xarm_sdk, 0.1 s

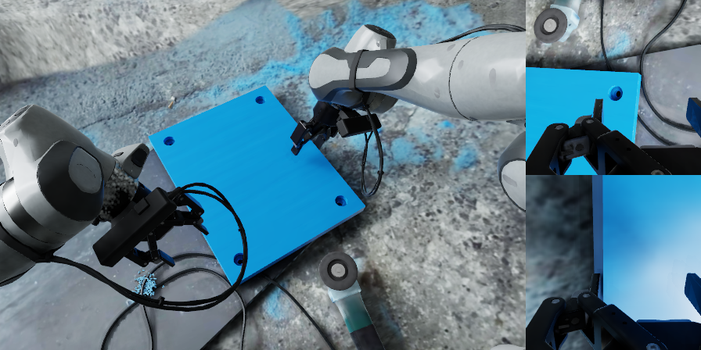R 631 -183 52, -9 41 -91, -20 88 42, 78. L 411 152 217, -33 -43 -84, -32 89 -33, 77. Camera 151 101 876, 47 -16 -87, -33 -94 0
right.set_servo_cartesian([631.4, -183.1, 52.1, 155.0, -0.1, -167.4])
right.set_gripper_position(760)
left.set_servo_cartesian([410.8, 151.8, 217.1, -158.7, -25.5, -170.0])
left.set_gripper_position(750)

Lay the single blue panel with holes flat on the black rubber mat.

right.set_servo_cartesian([627.9, -168.6, 55.2, 154.1, -0.4, -167.6])
right.set_gripper_position(753)
left.set_servo_cartesian([410.5, 151.9, 217.0, -158.7, -25.5, -170.0])
left.set_gripper_position(753)
